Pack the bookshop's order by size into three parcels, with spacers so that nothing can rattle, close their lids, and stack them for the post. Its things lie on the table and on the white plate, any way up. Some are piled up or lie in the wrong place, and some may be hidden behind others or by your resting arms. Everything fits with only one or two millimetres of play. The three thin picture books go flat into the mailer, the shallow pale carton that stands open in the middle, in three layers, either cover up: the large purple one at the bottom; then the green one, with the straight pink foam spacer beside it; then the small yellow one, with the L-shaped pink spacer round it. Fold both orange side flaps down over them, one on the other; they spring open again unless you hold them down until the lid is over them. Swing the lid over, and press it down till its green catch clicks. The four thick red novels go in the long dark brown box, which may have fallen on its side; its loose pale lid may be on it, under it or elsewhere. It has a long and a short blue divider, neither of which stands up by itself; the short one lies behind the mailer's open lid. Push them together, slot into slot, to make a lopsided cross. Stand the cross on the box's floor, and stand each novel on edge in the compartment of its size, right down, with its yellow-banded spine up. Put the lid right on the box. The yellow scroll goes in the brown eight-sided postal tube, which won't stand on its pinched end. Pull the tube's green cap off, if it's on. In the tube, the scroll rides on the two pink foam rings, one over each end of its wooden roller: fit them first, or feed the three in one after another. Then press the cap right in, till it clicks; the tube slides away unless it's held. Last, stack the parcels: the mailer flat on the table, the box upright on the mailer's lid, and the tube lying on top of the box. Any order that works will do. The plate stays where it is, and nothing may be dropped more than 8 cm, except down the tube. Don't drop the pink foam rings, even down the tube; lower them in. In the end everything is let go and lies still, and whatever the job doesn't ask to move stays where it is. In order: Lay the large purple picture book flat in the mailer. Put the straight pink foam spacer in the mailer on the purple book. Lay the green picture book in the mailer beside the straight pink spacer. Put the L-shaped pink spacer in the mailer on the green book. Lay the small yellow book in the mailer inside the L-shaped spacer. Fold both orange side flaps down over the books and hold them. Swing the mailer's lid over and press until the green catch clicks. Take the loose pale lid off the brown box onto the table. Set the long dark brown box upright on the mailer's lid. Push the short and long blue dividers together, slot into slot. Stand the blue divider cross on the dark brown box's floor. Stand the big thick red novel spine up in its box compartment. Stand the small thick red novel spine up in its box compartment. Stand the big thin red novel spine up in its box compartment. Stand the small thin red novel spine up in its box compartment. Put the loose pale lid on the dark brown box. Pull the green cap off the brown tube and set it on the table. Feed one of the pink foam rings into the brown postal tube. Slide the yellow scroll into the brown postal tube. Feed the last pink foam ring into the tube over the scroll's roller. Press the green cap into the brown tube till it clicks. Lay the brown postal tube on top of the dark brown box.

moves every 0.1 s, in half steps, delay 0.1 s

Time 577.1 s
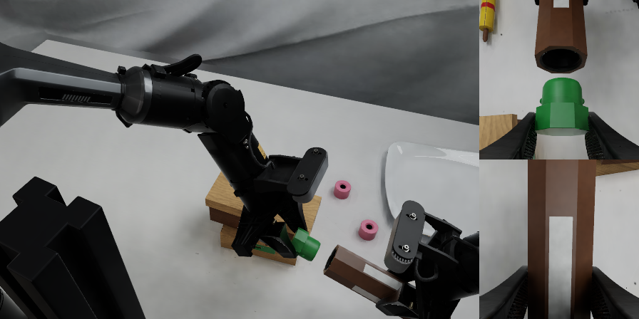C545 R549626314459589520544500590042 L520620328549584475454500411036

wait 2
L485512493501504508490
L472526486503506516490
L438552479513514532490
L410570478519518544490
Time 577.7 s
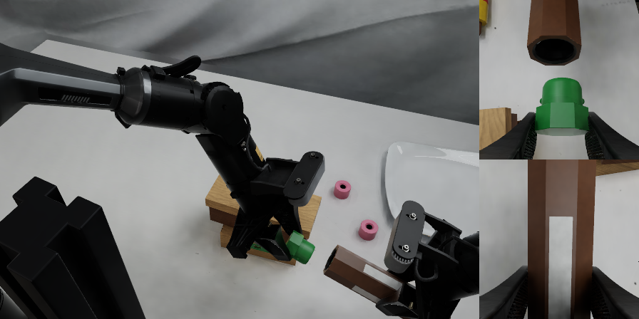C545 R549626314459589520544500590042 L517622327545586475453499412036

L388576481526524552490
L380574490532524557490
L377562506538526555490
L379552518541526552490
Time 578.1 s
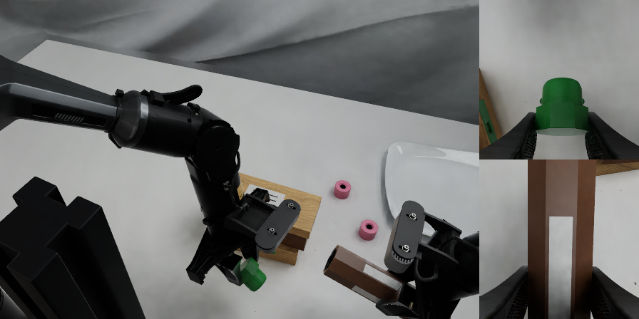C545 R549626314459589520544500590042 L500634324516597484442496418036

L386538532544526548490
L391528541547526545490
L404516552550528542490
L411508560553528539490
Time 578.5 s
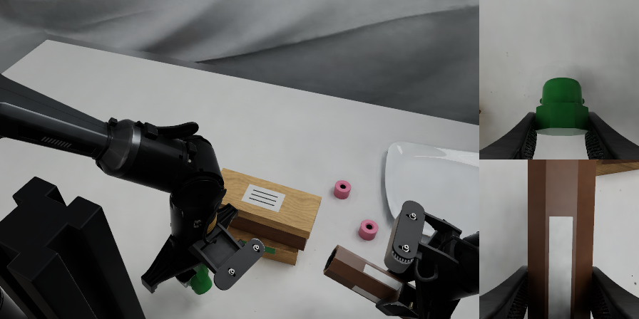C545 R549626314459589520544500590042 L482640328488599506432496427036

L425496570557530536490
L437486574557530531490
L451480580558532529490
L463476582558532527490
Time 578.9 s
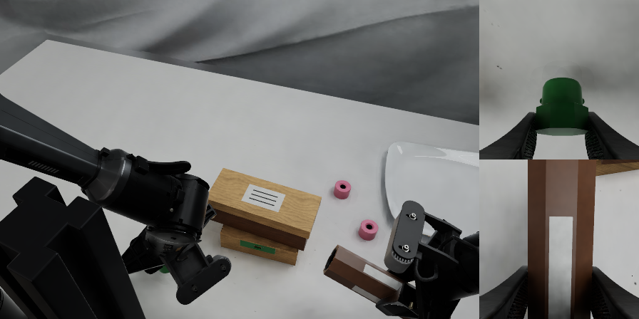C545 R549626314459589520544500590042 L469640337473589536421501439036

L470492578544520525490
L472510573532508525490
L478520554518500521490
L481520538510496518490
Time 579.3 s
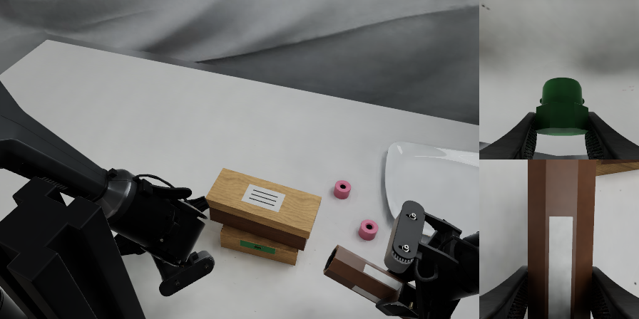C545 R549626314459589520544500590042 L464639348467575557415503448036

L488510521506496511490
L496504512504498507490
L501500510
L503500508
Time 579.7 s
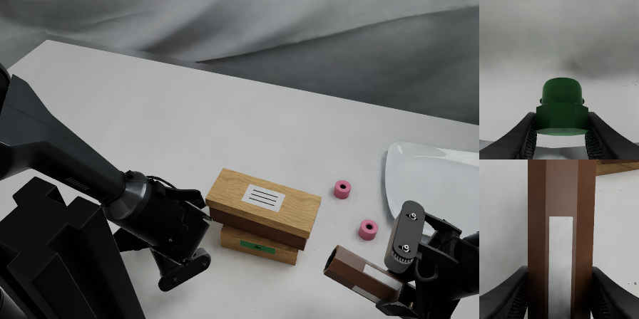C545 R549626314459589520544500590042 L462641351462572557416499446036

L503500508
L503500508
L502500506
L501500504
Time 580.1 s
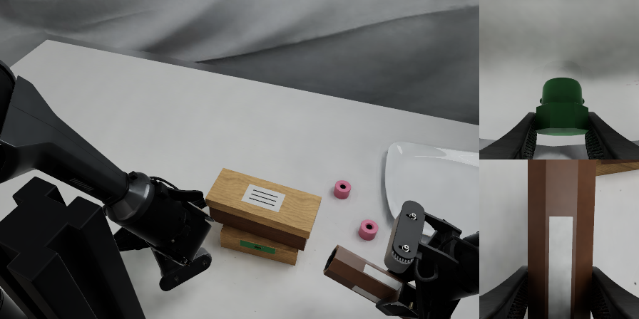C545 R549626314459589520544500590042 L462641351461572558416499446036

hold
hold
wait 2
L500508500
L500514500
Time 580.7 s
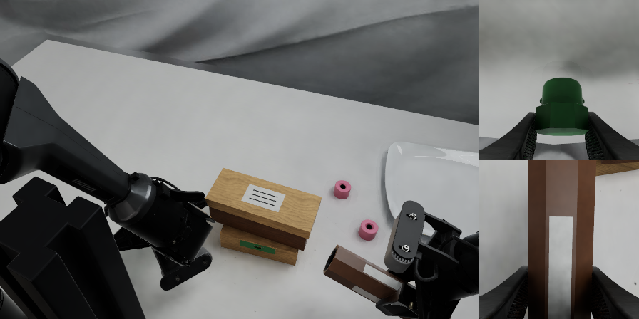C545 R549626314459589520544500590042 L462641352461571559416499446036

L500518500
L502520499
L503518497
L503520497
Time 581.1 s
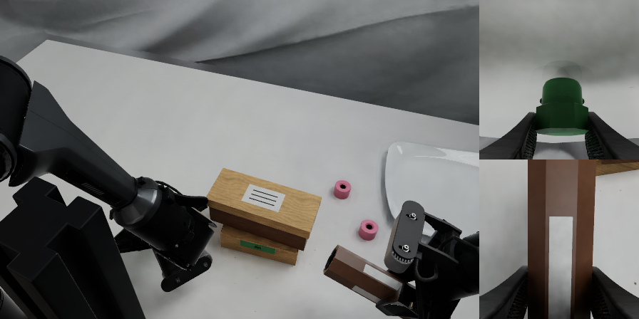C545 R549626314459589520544500590042 L462643352460570559416499445036

L501520497
L501518496
L501512496
L499508496
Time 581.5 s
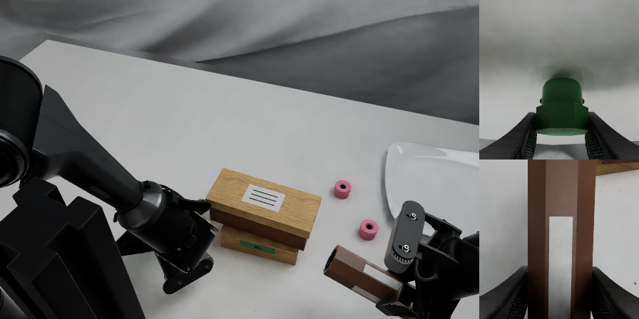C545 R549626314459589520544500590042 L462645352460570559416499445036

L499508496
L499508496
L499508496
L499506496
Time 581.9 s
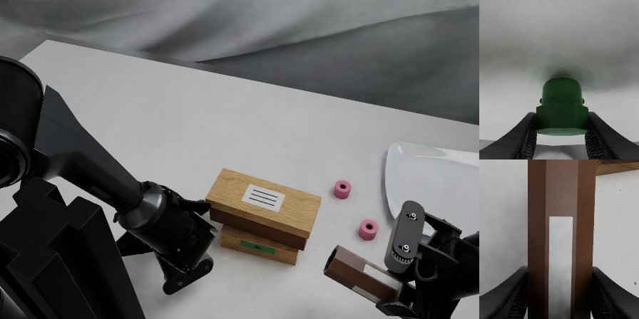C545 R549626314459589520544500590042 L462645352461570559416499446036

L499504498
hold
hold
L500500500499500498515
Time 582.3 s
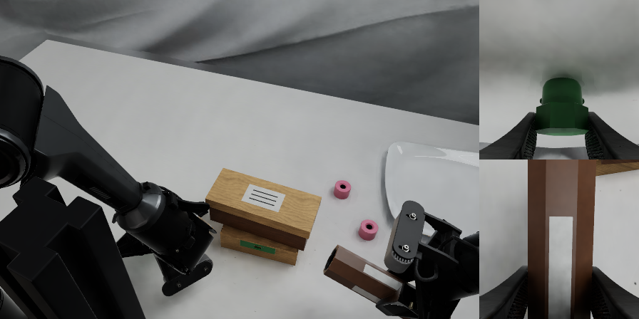C545 R549626314459589520544500590042 L462646352461571559416499446036

L499500498499500498515
L500500500499500498510
hold
hold
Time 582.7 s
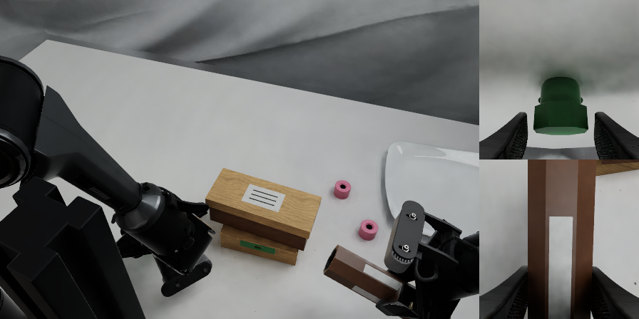C545 R549626314459589520544500590042 L462646352461571559416499446049

hold
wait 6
R509498497500504500490 L500486500
R521496495500508500490 L500472500
R545492489500518500490 L510444503502500493500
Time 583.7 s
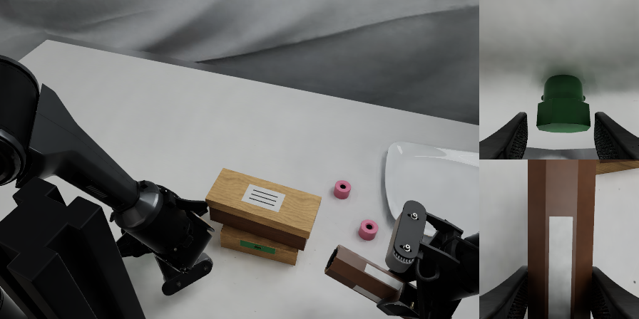C545 R550626314459589521545500589042 L462645352463572559416500446049

R562486483500522500490 L515422506504498488500
R571482478500526500490 L532400514509494470500
R569482474500524500490 L547388520510492456500
R570480476500524500490 L563388523509498453500
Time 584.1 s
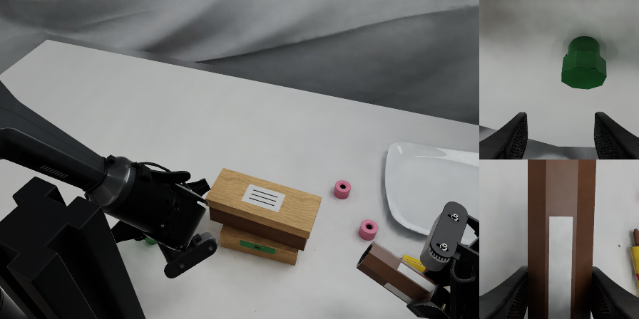C545 R561625312463589527558500581042 L467633354472574561417513446049

R571480478501526502490 L575392523509504457500
R573478477501526502490 L593406519508514468505
R571478478500526500490 L607420516507520477505
R569480479500524500490 L619432514506526485500
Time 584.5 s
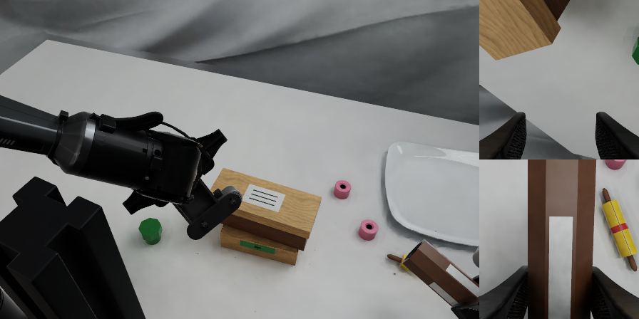C545 R574622309468589533571499571042 L479616358492575566421536449052

R569482479499524503490 L627442512506530492500
R557486481499520503490 L634456507506534498500
R547488482499518504490 L639464503506536500500
R527492487499512504490 L639472499510538503500
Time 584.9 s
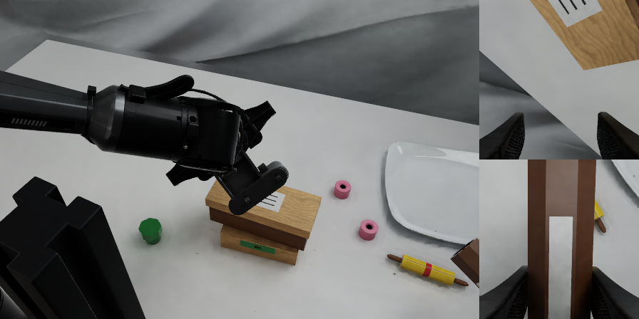C545 R587620307474589538581498559042 L498606361505573568417542462054

R516494490498508505490 L642478496510540503500
R502498495 L645486491511540507505
R496498495 L646490488511542509505
R492500496 L645500484514542510500
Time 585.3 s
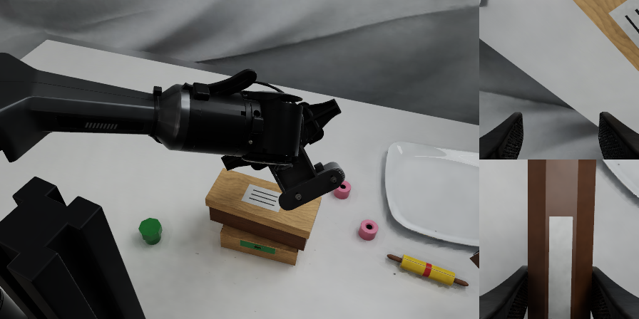C545 R591619306476589539583498555042 L520603361517570570411541481057

R492498496 L643506481515544512500
R492498496 L642516475517544511500
R492498496 L640524469517546513500
R495500498 L631542462518546517500
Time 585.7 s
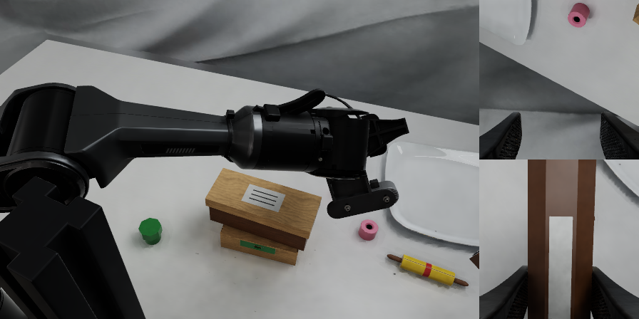C545 R590619305475589539583499556042 L542605360528566569407536504058

L623556458520546521500
L595580455517540526500
L571600453514536529500
L526612457507526533500
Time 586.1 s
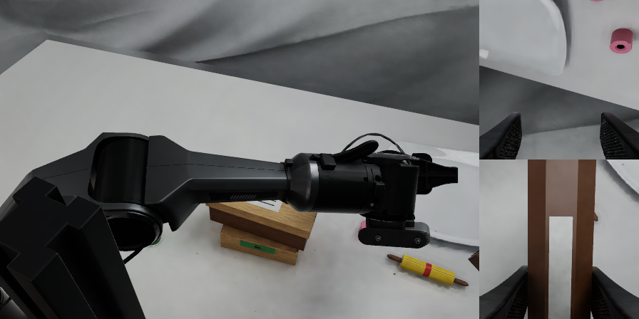C545 R590619305474589538583500556042 L559617355536564568407522528058

L495616461503518535500
L479600469501512529500
L474586473500508525500
L480562479500506519500
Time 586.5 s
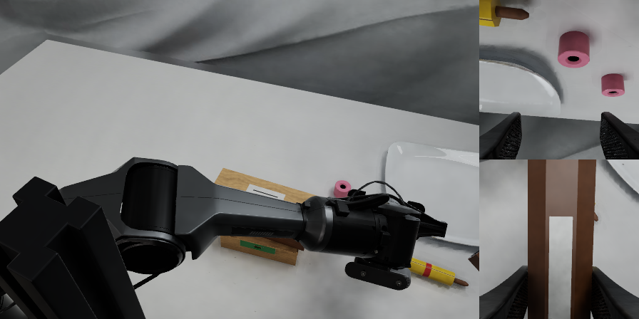C545 R590619305474589538583500556042 L558634350529569566407505536058

L490540482500506513500
L497522486500504506500
L502512489
L504508488
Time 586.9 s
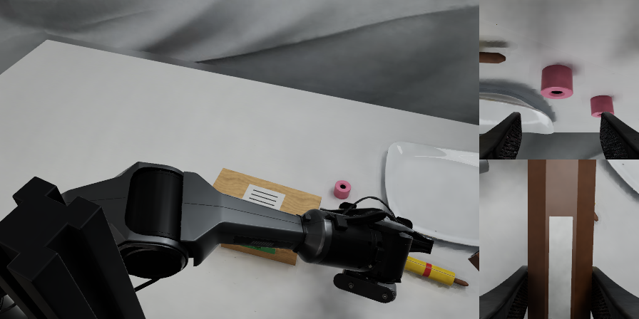C545 R590619305474589538583500556042 L555640349525571566407500536058

L504506488
L504506488
L504506488
L503506490
L502502495
hold
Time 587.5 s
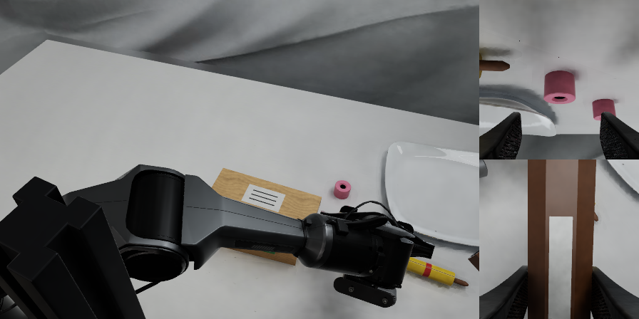C545 R590619305474589538583500556042 L555641348525571565407499537058

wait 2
L507516521
L515532539
L519536542502502499500
L513532544
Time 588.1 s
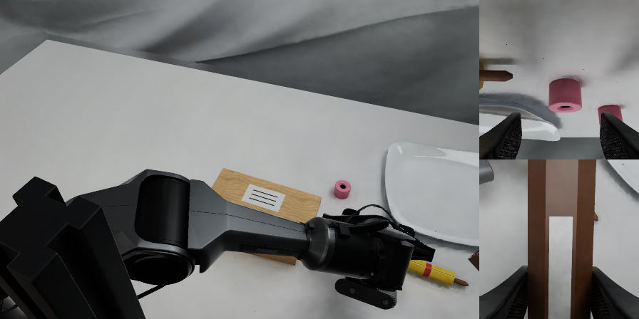C545 R590619305474589538583500556042 L557645349526571565408498539058

L507516533
L506506523
L505498515
L504494511
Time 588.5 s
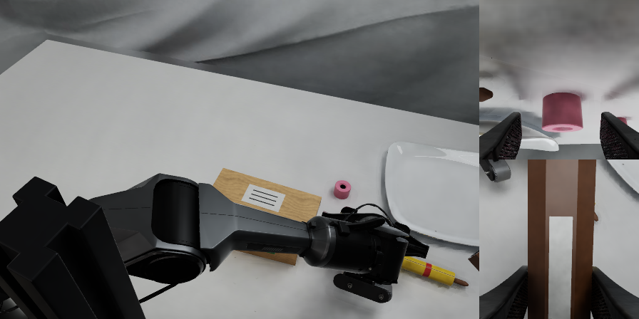C545 R590619305474589538583500556042 L558649353526571565408498539058

L501494510
L501494510
L501494510
L501494510
L501496508
L500498506
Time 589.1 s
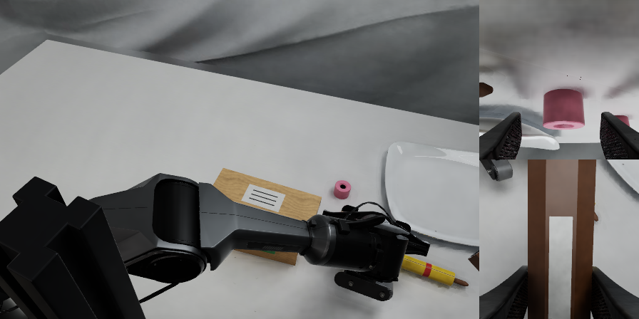C545 R590619305474589538583500556042 L558648354526571565408498539058

hold
hold
hold
hold
L500500500500502500461
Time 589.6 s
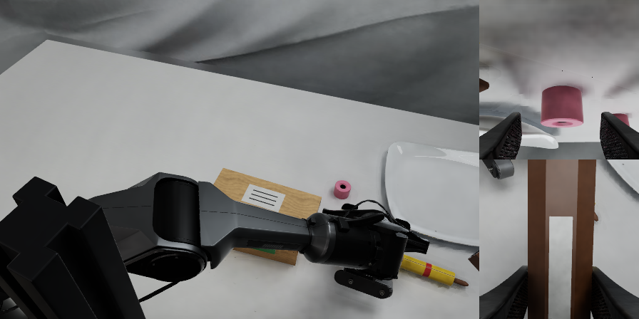C545 R590619305474589538583500556042 L558648354526571565408498539058

L500500500500502500461
L500500500500500500474
L497500499500500500490
L496500499500500500490
